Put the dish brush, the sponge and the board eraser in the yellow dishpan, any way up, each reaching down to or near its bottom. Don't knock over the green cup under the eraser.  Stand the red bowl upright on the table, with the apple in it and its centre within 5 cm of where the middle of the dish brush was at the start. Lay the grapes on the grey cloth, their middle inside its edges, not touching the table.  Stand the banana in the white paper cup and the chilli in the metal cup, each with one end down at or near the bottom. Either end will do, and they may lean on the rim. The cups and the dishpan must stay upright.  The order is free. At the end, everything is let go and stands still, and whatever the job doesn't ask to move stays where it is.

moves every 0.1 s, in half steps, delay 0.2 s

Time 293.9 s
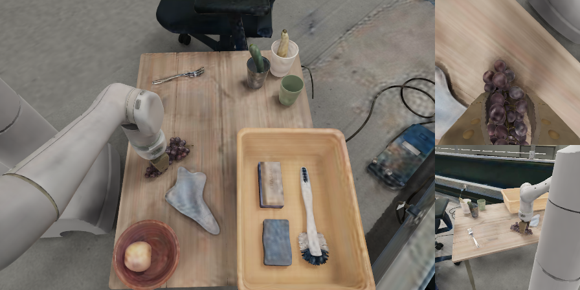C562 R455690336499600500565500424061e419560272

R504446501
R504444501
R504450501
R504454499
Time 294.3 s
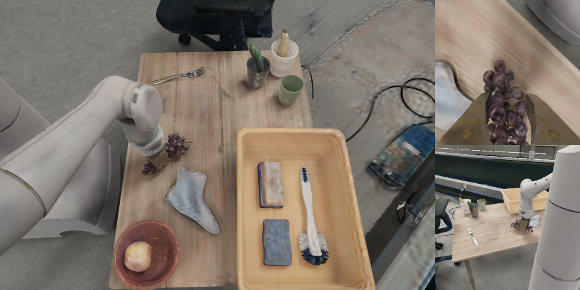C562 R454681336499600500565500424061e415556272

R502472499
R502488501
R501496502
R501496502
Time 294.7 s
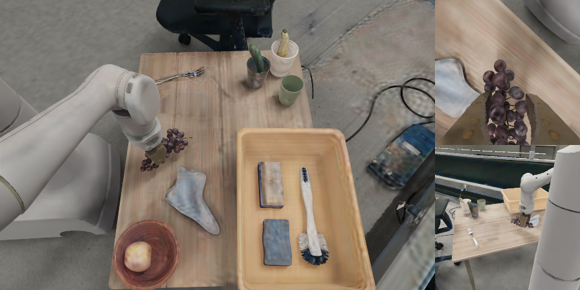C562 R455677336500600500565500424061e412553272

R501496502
R501496502
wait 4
R511498489500488500490
R520498476500476500490
R534500458500466500490
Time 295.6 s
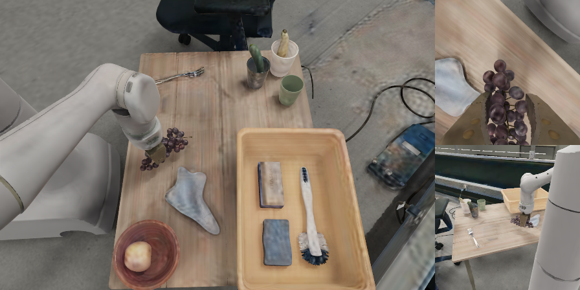C562 R456676336500600500569500427061e411553272

R542500449500458500490
R545500444500456500490
R543500445500454500490
R544500442500454500490
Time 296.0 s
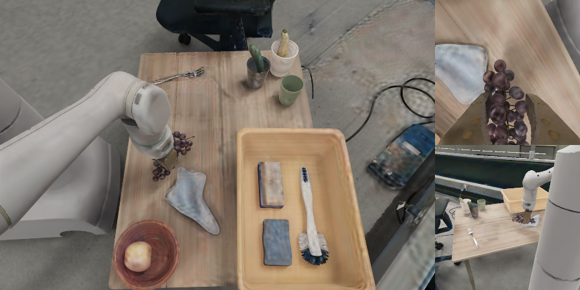C562 R465675326501600500590499457061e409553269

R544500442501454502490
R546502442501454502490
R548504441500454500490
R544510442500458500490
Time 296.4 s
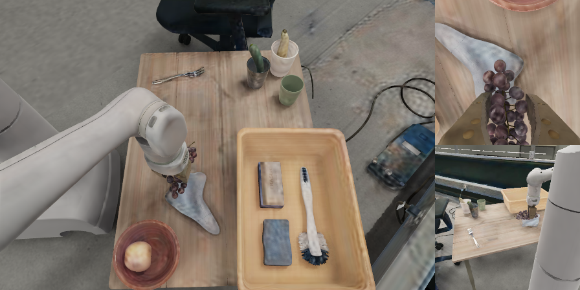C562 R474674316501600500599500488061e408555267

R542516447499462502490
R523540469499480502490
R506562492
R498558501
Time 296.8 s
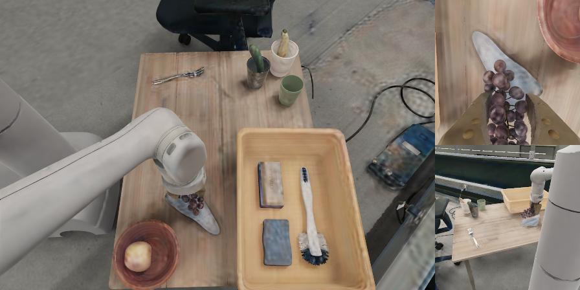C562 R482677306501600500599499514061e410559265

R496544499
R498524501500498500539
R498512499500498500539
R498504499500500500533
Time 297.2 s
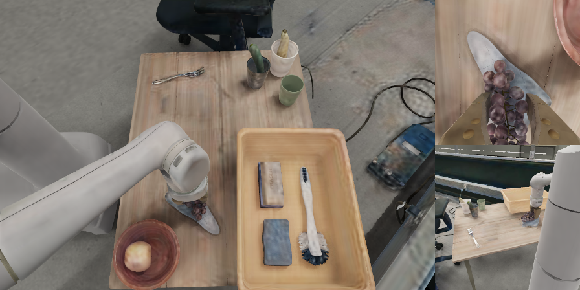C562 R482685306500600500599500515076e413563264

R498504499500500500514
R499504498
R500504500
R499504498
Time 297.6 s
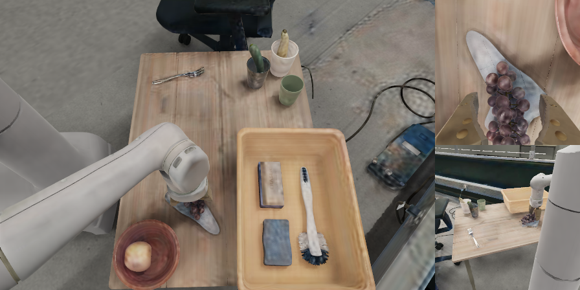C562 R482685306501600500599499515099e413563264

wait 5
R500472500
R500444500
R494414491500504500500
R487400481500506500500
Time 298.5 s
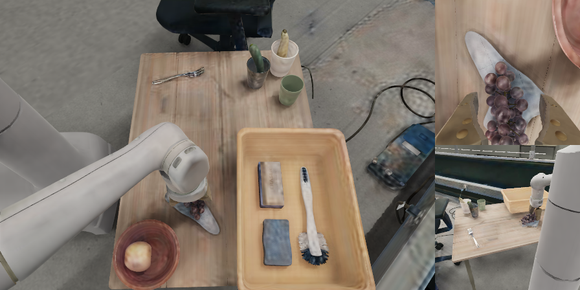C562 R481681306500600500599500515099e410560264

R461408446499516498500
R434422418499526496500
R416440398499532498500
R414448397499534498500
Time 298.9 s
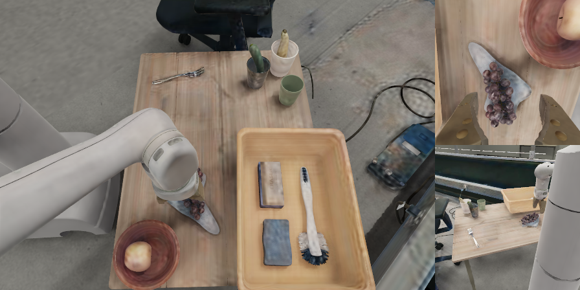C562 R473665297499600500600501505099e396551264

R412462395499536498500
R409470394499536498500
R407482393500536500500
R404492391498538501500
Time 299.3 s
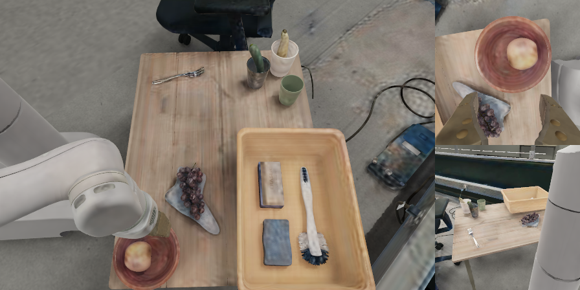C562 R454657275500600500598500479099e371543262

R405502393498538501500
R405508395500538500500
R409532402500536500500
R415556409500534500500
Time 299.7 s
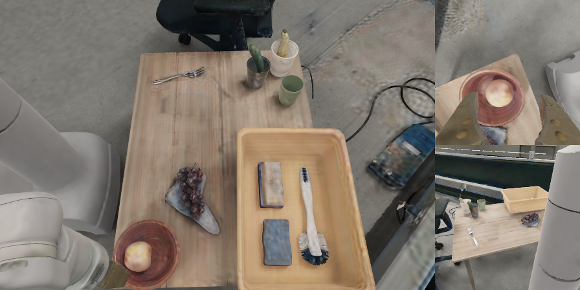C562 R437658256500600500591500458099e356542261

R440580440500524500500
R464590466502514501500
R485588492502506501500
R494584500
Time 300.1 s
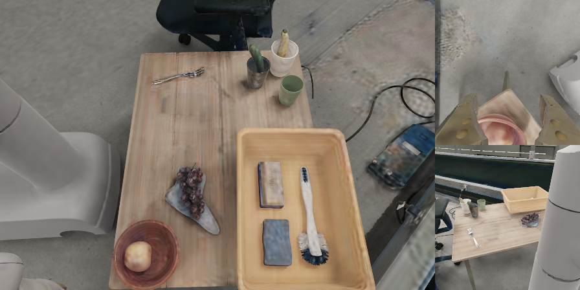C562 R426672243500600499582499443099e349546258

R510560522
R522540535
R536518550
R543506559
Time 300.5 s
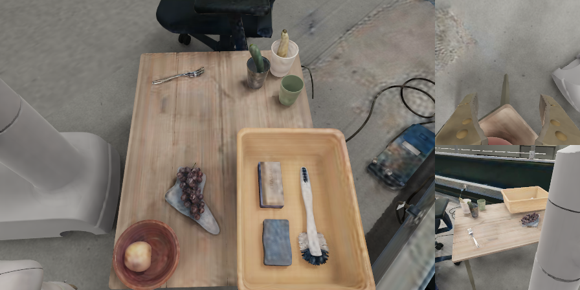C562 R427685245500600499581500441099e354552253

R545498560
R543498561
R543498561
R545496560
